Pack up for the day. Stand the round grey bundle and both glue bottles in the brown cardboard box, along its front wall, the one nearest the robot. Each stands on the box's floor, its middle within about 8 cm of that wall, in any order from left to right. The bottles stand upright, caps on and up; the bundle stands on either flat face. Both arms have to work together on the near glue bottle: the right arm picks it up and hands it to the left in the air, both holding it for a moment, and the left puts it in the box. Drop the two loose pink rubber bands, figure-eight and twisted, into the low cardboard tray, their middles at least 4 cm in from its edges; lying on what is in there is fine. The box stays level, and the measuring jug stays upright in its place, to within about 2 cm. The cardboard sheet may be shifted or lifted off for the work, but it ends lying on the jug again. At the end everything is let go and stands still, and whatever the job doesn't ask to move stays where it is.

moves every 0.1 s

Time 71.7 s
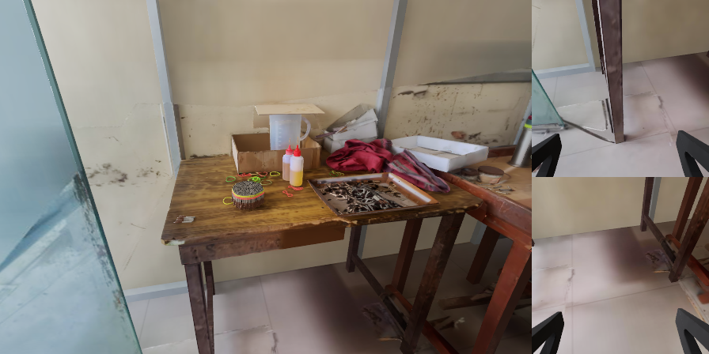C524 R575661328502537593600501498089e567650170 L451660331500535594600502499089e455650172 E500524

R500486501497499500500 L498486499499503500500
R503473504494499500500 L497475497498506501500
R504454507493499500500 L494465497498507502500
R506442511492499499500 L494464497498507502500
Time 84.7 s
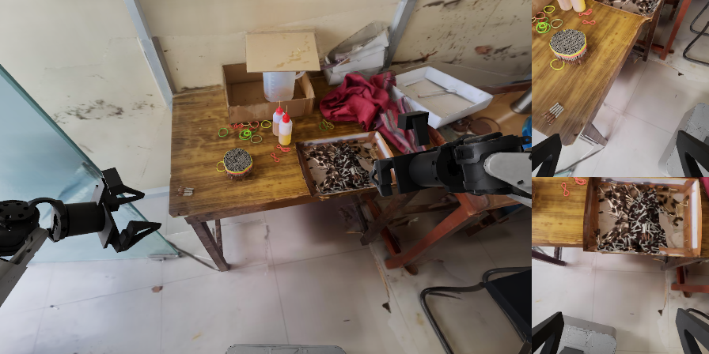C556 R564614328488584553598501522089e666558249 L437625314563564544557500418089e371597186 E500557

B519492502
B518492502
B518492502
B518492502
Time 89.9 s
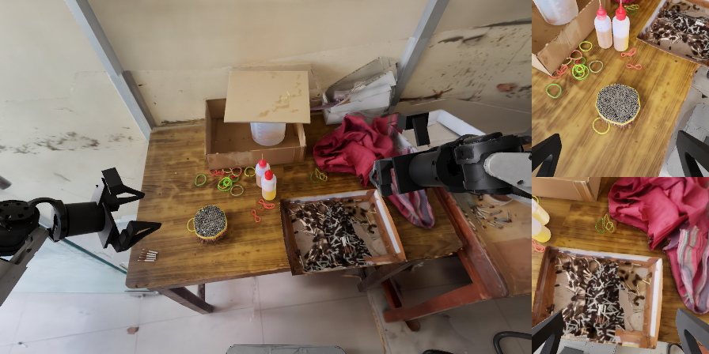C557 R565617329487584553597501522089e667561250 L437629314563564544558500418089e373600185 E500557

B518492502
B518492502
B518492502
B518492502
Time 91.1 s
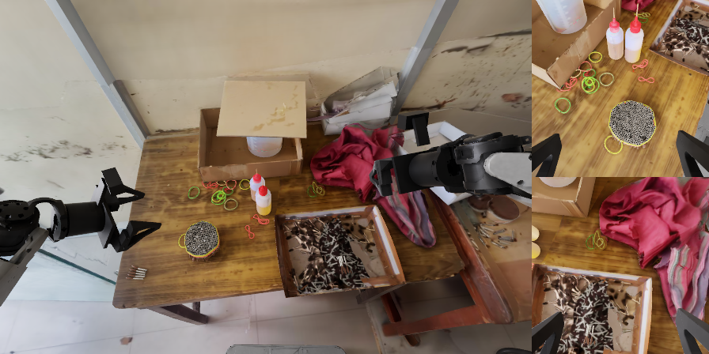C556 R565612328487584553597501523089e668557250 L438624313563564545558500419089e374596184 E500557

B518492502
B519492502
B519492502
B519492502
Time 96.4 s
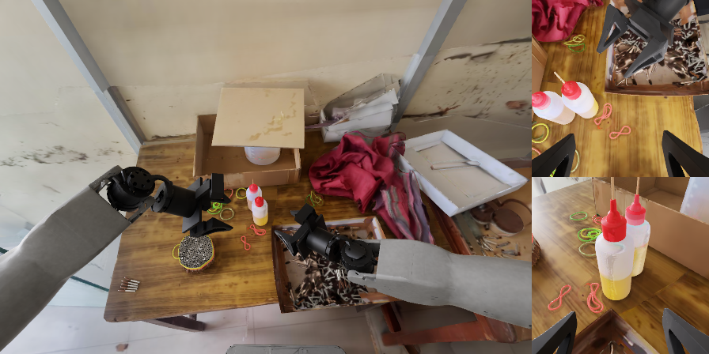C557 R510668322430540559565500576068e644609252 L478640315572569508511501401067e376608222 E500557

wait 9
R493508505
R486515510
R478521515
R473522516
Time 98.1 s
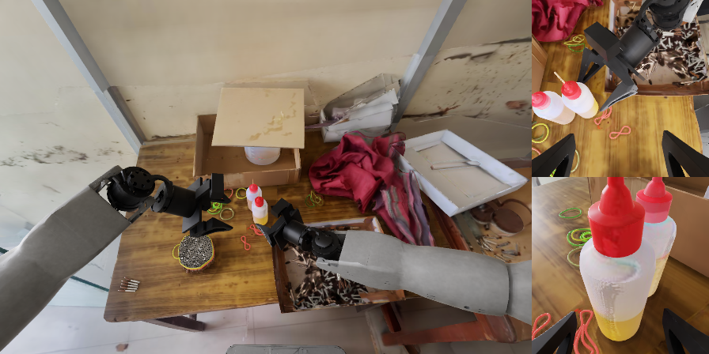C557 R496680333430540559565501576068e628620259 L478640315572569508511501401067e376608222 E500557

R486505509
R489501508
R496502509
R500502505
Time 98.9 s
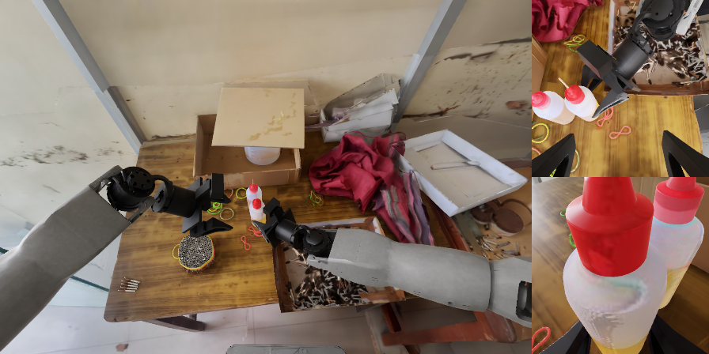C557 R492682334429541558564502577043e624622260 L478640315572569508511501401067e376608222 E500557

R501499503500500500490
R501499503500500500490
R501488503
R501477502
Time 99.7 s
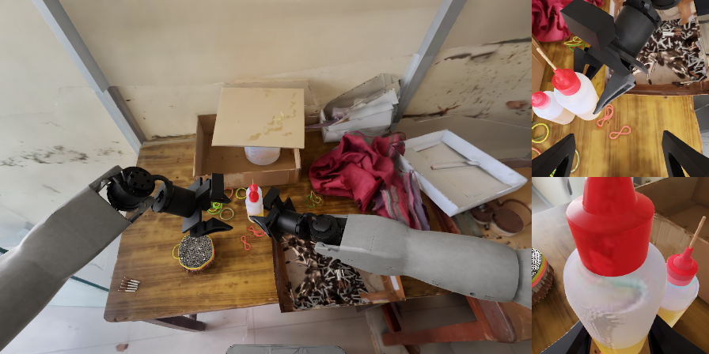C557 R490666330420540545550502587042e630615263 L478640315572569508511501401067e376608222 E500557

R505491488501482500490
R504495485500482499490
R503492487501483500490
R502487491502483501490
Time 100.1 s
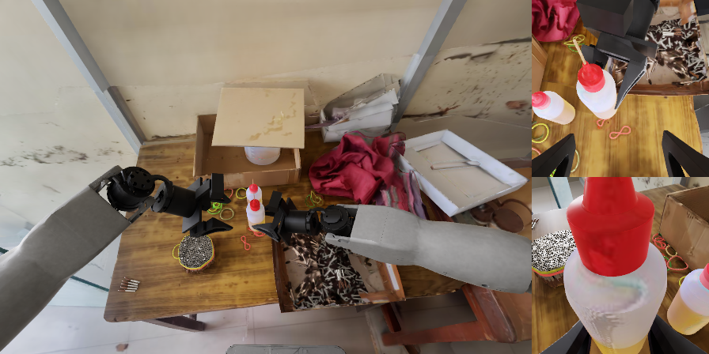C557 R491664323411541522525503597042e633610265 L478640315572569508511501401067e376608222 E500557

R502487491501482500490
R503489490501482500490
R503490490501483500490
R503491490501484500490e499495507
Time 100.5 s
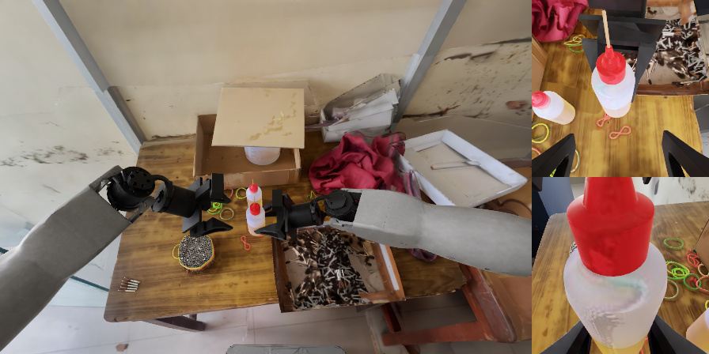C557 R492660317409540498499503600042e634605270 L478640315572569508511501401067e376608222 E500557

R502493492501487500490e498499504
R500493495501490501490
R500498496500495501490
R498499500
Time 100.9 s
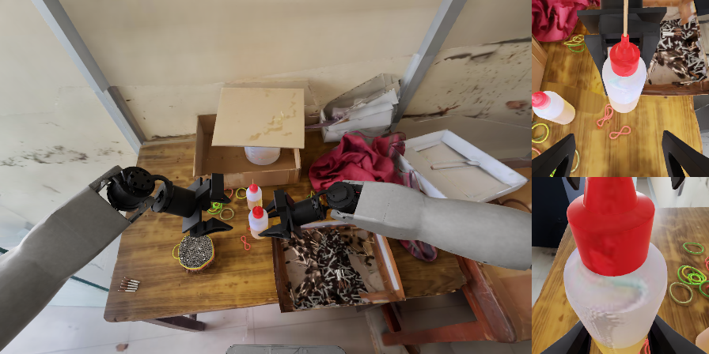C557 R493659315410541487487503599042e633604271 L478640315572569508511501401067e376608222 E500557

hold
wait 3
L507503500
L514505501
L523505502500499499500
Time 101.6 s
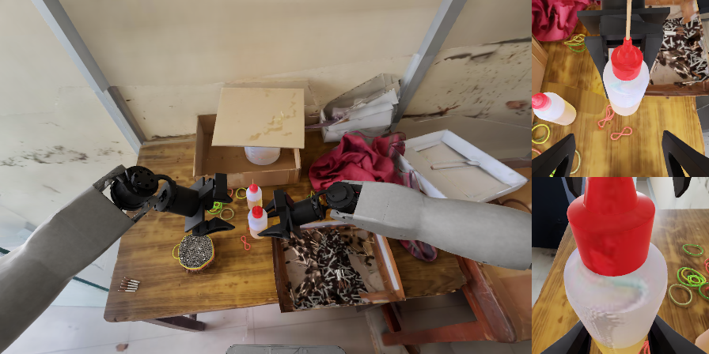C557 R493658315409540487487502599042e633604271 L481641315571570508511501401067e377610223 E500557

L527506501
L521504502
L517502503
L515502503
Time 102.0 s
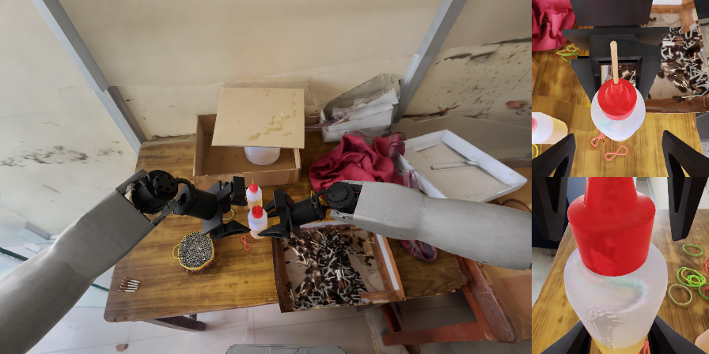C557 R493658315409540487487502599042e633604271 L489643315572569508511500401067e382615225 E500557

L513502503
L511502502
L510503501
L508503502
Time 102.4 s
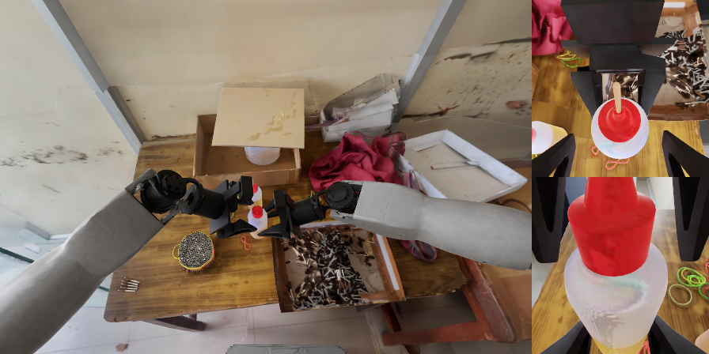C557 R493658315409540487487502599042e633604271 L492644315572569508511500401067e384618227 E500557

L509502502
L509503501
L506502501
L503501501499499499465
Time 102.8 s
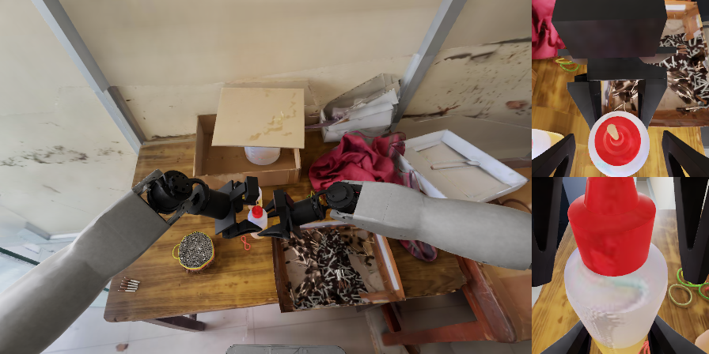C557 R493658315409540487487502599042e633604271 L495644315572569508511500401061e386619228 E500557

L502501502499499500465
L502501501500500500478e498498503
L501500501500500500489e498498503
L501499501500499499490
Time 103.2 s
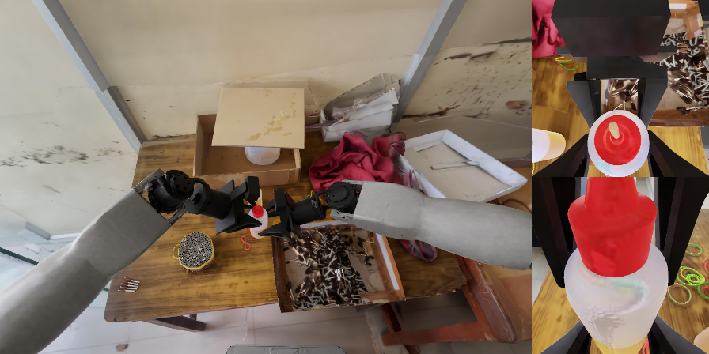C557 R493659315409540488487502599042e633604271 L495645316572569508512500401042e386619229 E500557

L501500501500500499490
hold
hold
R500500499500500500524
R501500500500500500524
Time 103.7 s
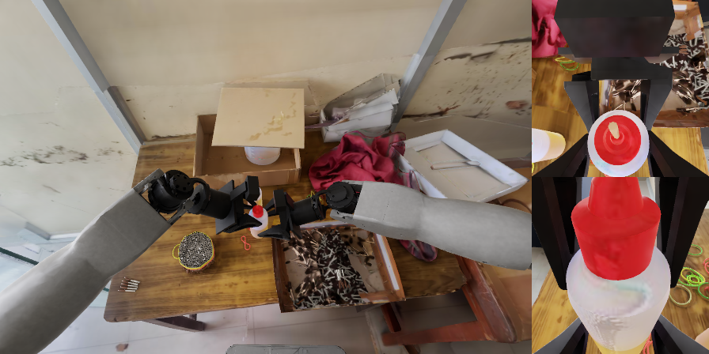C557 R493658315409540487487502599055e633604271 L495645316572569508512499401042e386619229 E500557

R501501500500500500517
R503503502
R514502503
R525502504
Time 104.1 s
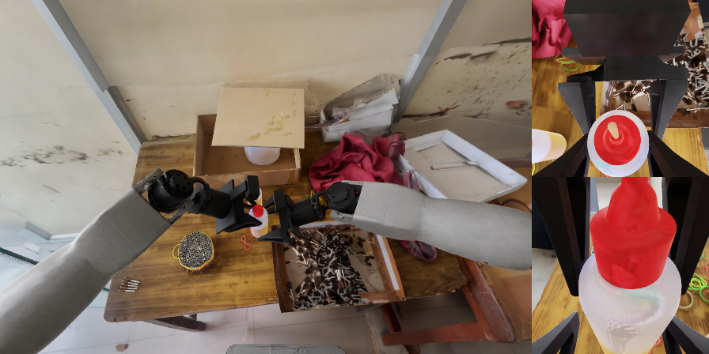C557 R494657314409539487486502599064e634604270 L495644316572569508512500401043e386619229 E500557

R537503507
R543503510
R541502509
R537499514505501500485e519494484 L501501502500497500490
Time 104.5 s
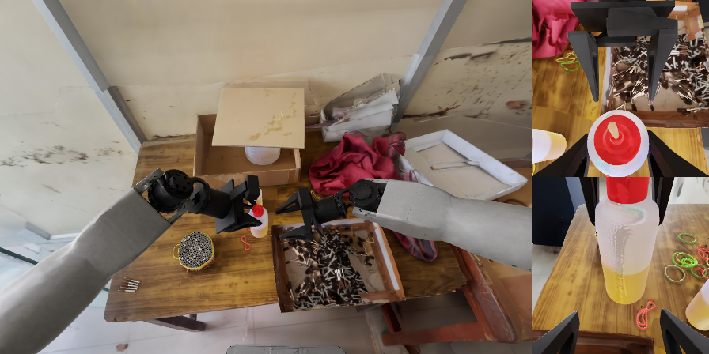C557 R508657317409539487486501599061e642600265 L495644316572569509512500401043e386619229 E500557

R536497518509501500485e517495484 L503501504500494500490
R532498518510501500492 L505501503500494500490
R526500518512500500500 L508498504500491500490e507508497
R519499520516500501500 L509497509500486500490e511513496
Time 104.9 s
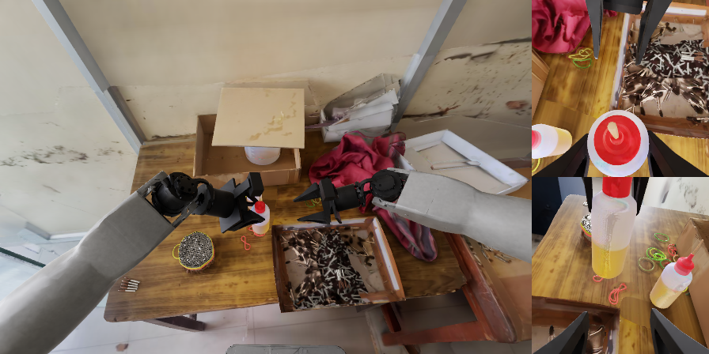C557 R518654324408540493487486598049e647597262 L496645318570570516522500402043e388621228 E500557

R515494525518501502500 L511496511499484499490
R513492526519501502500 L513496511499483498490
R513492527519500502500 L515497510499483498490
R515494527518501502500 L515497509499483499490
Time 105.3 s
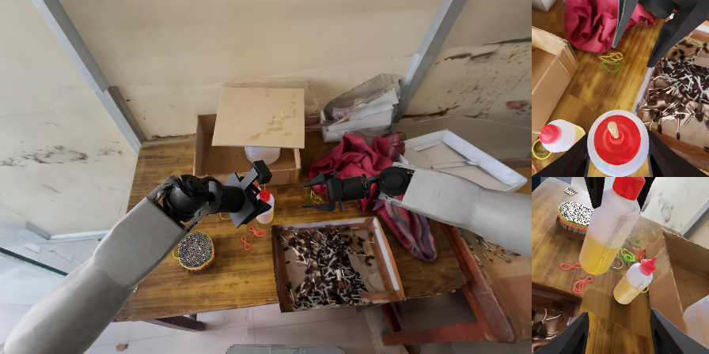C557 R522651334407536504488457590049e648596261 L500643325563569535548500412043e397629226 E500557

R516494528518501502500 L515496510499483499490e490488521
R515493526519501502500 L508494514500482501490
R514493526519501501500e500506496 L503492522501478502490e488483531
R514493526518501501500e499508496 L506491522501477501490e502494528
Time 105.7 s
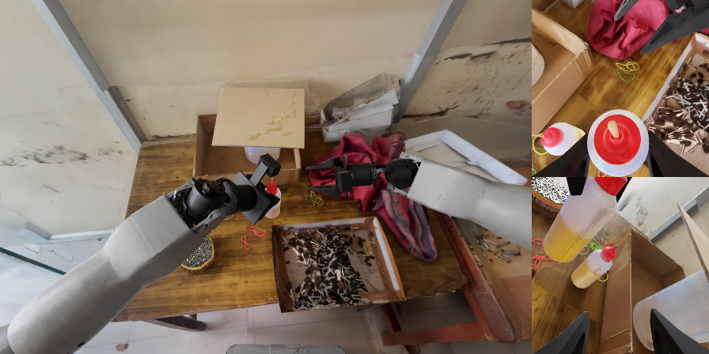C557 R527645346406530515490433573049e648596261 L503642330555569548566500425043e395626233 E500557

R514493526518501503500 L511492519501477501490e515506523
R513501521517500502500 L514493517500477500490e527517518
R513500522517500501500 L516492517500477499490e539525514
R511495524518500502500 L518492516500477499490e547530511
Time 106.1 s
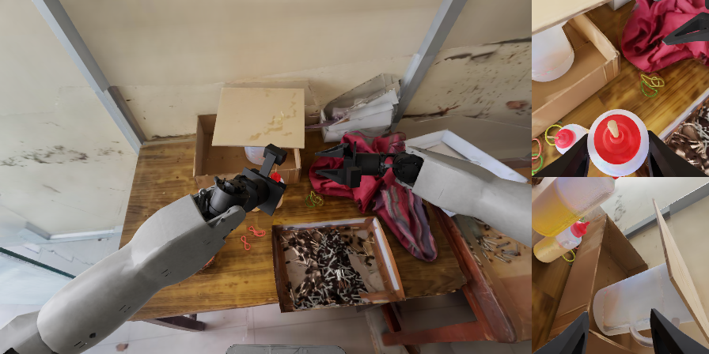C557 R533643355405522522493416554049e647598260 L505640336538569561584501446043e403630238 E500557

R511492525519500502500 L518494515500479499490e550530509
R511494526518501502500 L518495515500480498490e551527508
R511495525517501502500 L517495513500483498490
R511497523517500502500 L516495512500485498490
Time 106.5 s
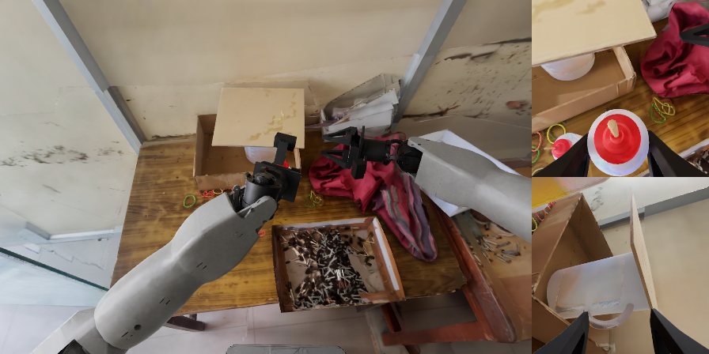C557 R537638367405511528497404528049e644600262 L510637342523568570595501469043e422639239 E500557

R510497522517500502500 L511498509499486499490e572515467
R508496520514500501500 L510503504497487500490e564500468
R505493514510500501500 L509502502497490500490e550498475
R498491512507500501500 L507501499498495499490e529498486
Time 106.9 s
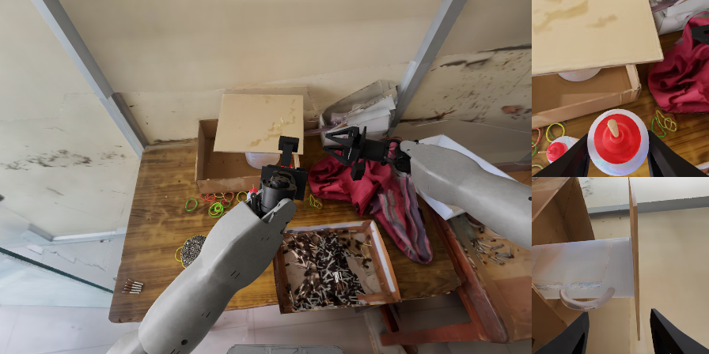C556 R540642374404504528498400509049e638604266 L513643345514568572598499482043e440648231 E500557

R494493510505500501500 L505501497
R493499509504500500500e494494511
R493499507503500500500e496493510 L497499500
R495498508503500499500
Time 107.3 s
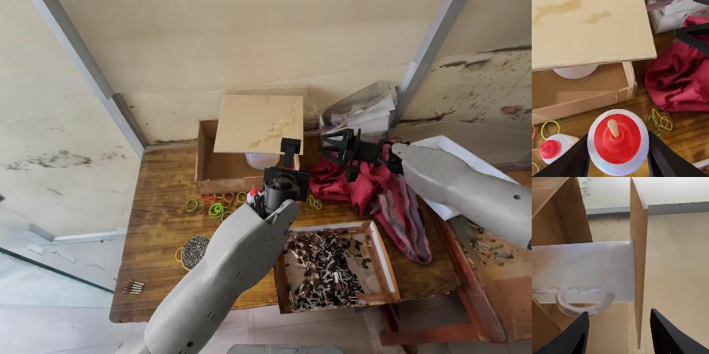C556 R537645375404503527499400506049e635605269 L513644345514568572598499482043e442648229 E500557

R497490512504502500500
R497493510504501500500
R496498506
R498499504e498494506
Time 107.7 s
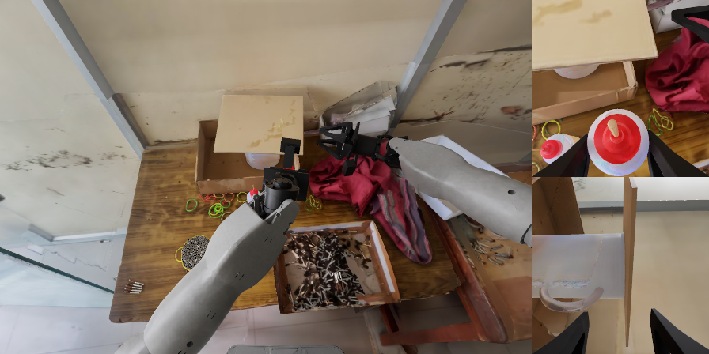C556 R535642378404501528500400502049e633605271 L513644345514569572598499482043e442648229 E500557

R499499502e501493504
R502497503
R503496504
R503497503
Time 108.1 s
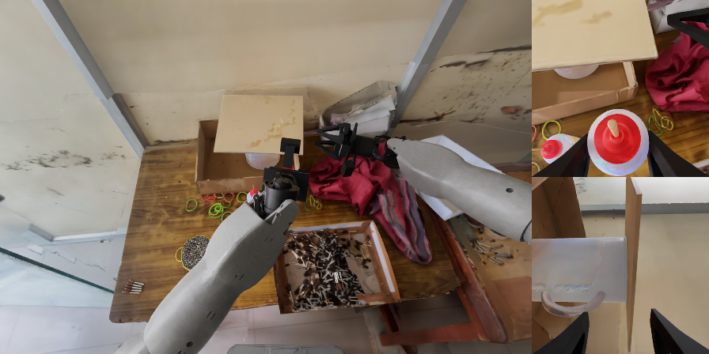C556 R534643378404501527499400502049e633604272 L513644345514568572598499482043e442648229 E500557

R503498502
R502498502
R501498501
R500498501
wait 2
R490494503501500500500
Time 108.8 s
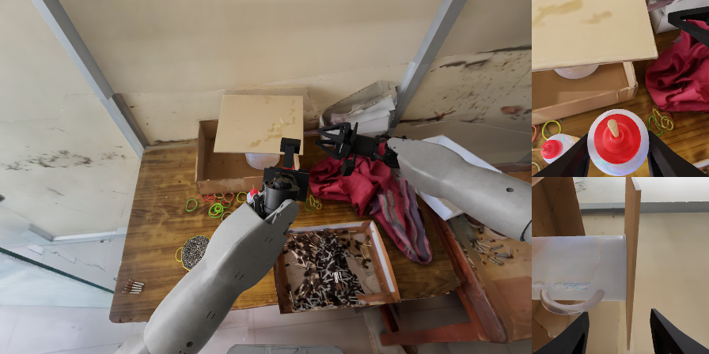C556 R535642379404501528499400501049e632604272 L513644345514568572598499482043e442648229 E500557

R479489507
R468488509501500501481
R459488509501499501481
R467494505500499500490
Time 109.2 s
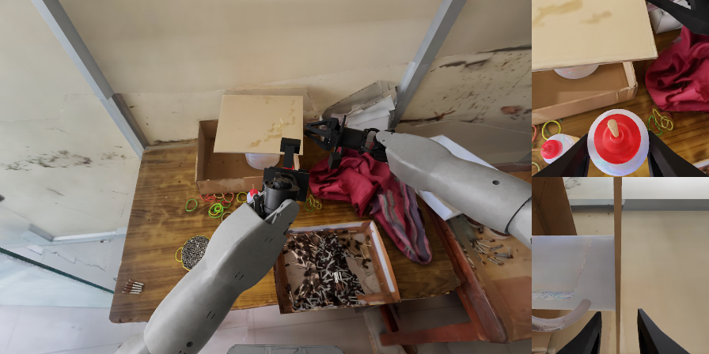C556 R524638382404500529500400500028e628604276 L513644345514568572598499482043e442648229 E500557

R476497504
R482500505
R491502504500500499471
R494501501500500500471e498493506
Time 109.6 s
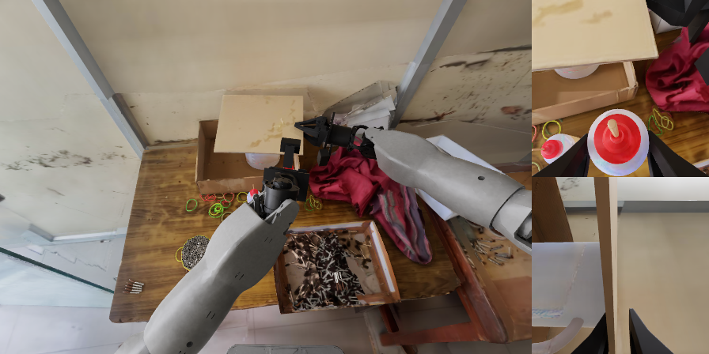C556 R519638384404500529500400500010e624605279 L513644345514568572598499482043e442648229 E500557

R497501499500500500484e500493505
hold
R500496501
hold
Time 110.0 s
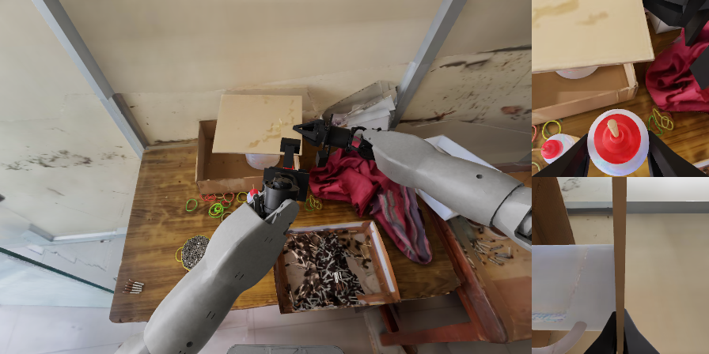C556 R518639384404500529500400500004e624604280 L513644345514568572598499482043e442648229 E500557

R500489500
R500479500
R513467498
R527462497500502501496
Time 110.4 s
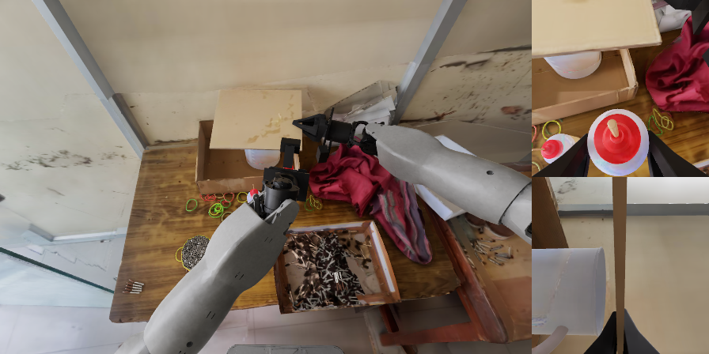C556 R518631383404500528500400501004e627601279 L513644345514568572598499482043e442648229 E500557

R540475496500504500496
R544491494500504499496
R542500492500504499496
R527501493
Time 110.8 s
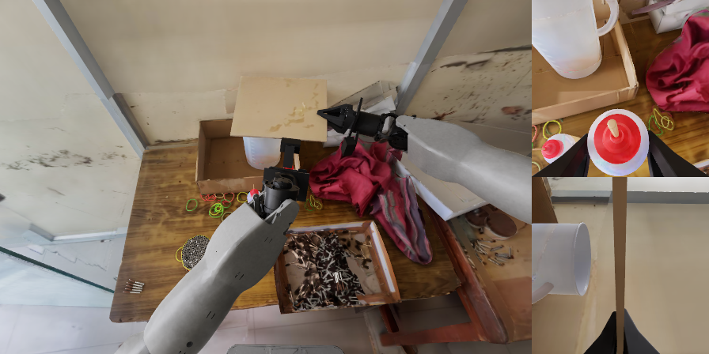C556 R535624382406500534499400499004e639596273 L513644345514568572598499482043e442648229 E500557

R525502491499502500496
R528500490499503500496
R535497489500503500496
R530499494
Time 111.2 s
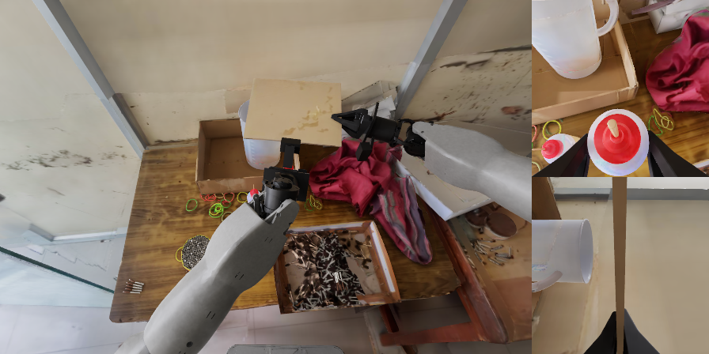C556 R544624379407500536500400499004e645594267 L513644345514568572598499482043e442648229 E500557

R531500495499503500496
R532498492499503500496
R535498489500503501496
R526500492
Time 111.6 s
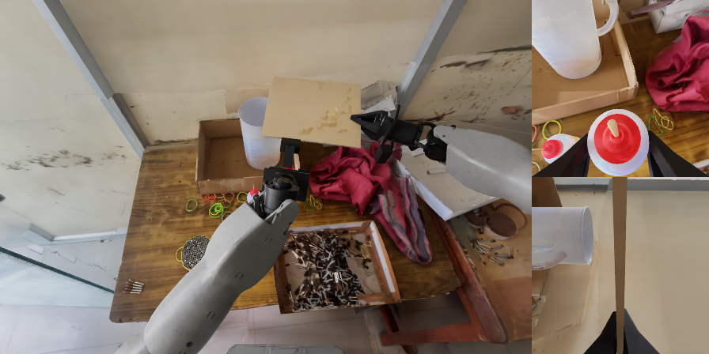C556 R556623377408499540500400499004e651591261 L513644345514568572598499482043e442648229 E500557

R530501494499503499496
R532499492499503500496
R536497489499503500496
R527499492
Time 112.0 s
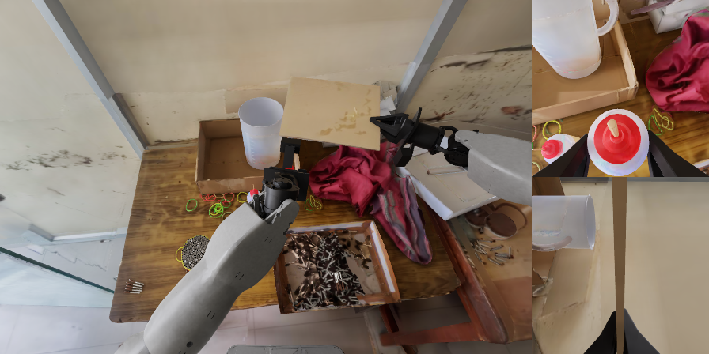C556 R568622374410500544499400500004e656587255 L513644345514568572598499482043e442648229 E500557

R529500493500502500496
R532497492500503501496
R533499490
R526501491499502499496
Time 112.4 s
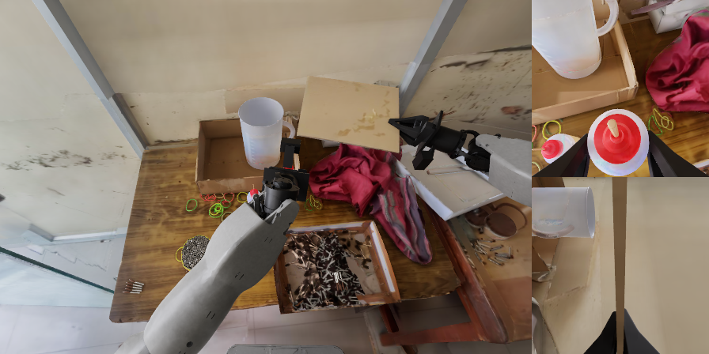C556 R578621372411500547500400500004e660584250 L513644345514568572598499482043e442648229 E500557

R524500494
R520499495500502500496
R518499495
R515501495499501500496
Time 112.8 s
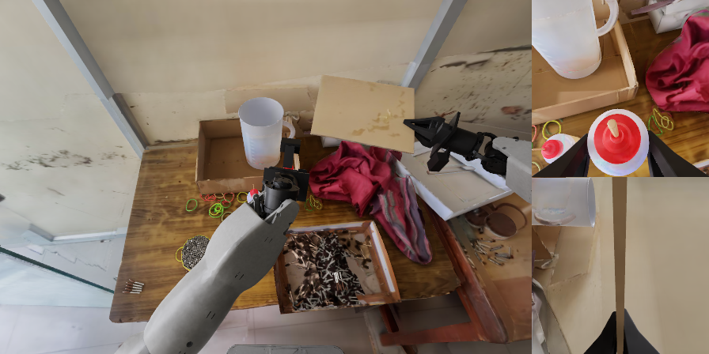C556 R586621370413499549500400499004e663582246 L513644345514568572598499482043e442648229 E500557

R512501495
R511500496500501500496
R510500496
R509501496499501500496
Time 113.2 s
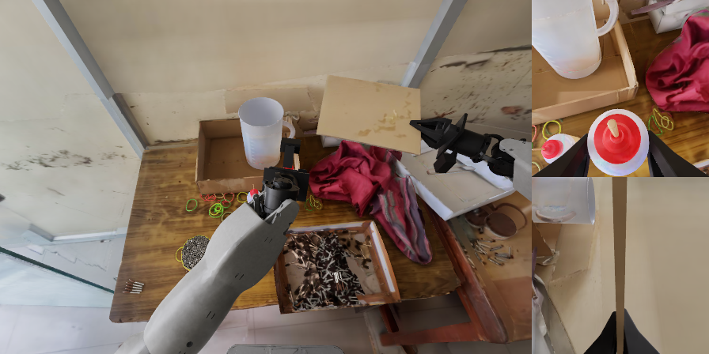C556 R589621369413499550500400499004e664581245 L513644345514568572598499482043e442648229 E500557

R509501497
R509500497
R505501497
R503500498
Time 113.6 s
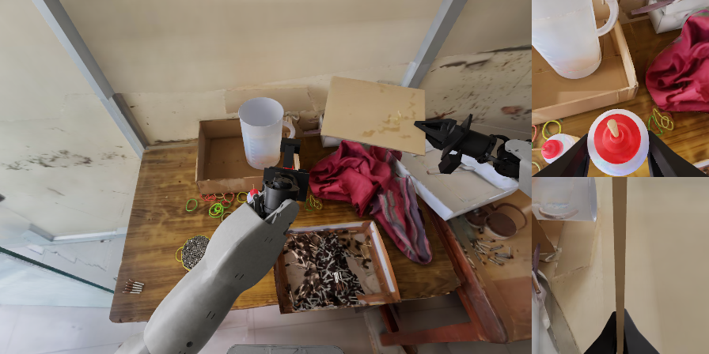C556 R592621369414500550500400500004e665580244 L513644345514568572598499482043e442648229 E500557

R501501498
hold
hold
hold
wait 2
